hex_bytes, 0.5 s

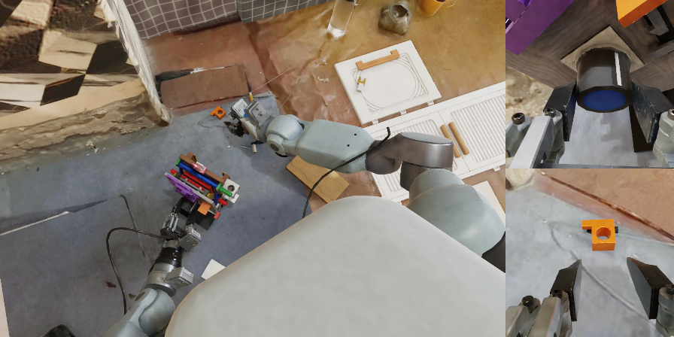R -71 1142 510, -52 71 47, 67 0 74, 41. L -180 1042 208, 15 38 91, 64 67 -39, 43. Camera 1202, 0 96 29, 100 0 0

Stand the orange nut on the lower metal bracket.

82C820AA57B984B83A95D800800800800800800B58
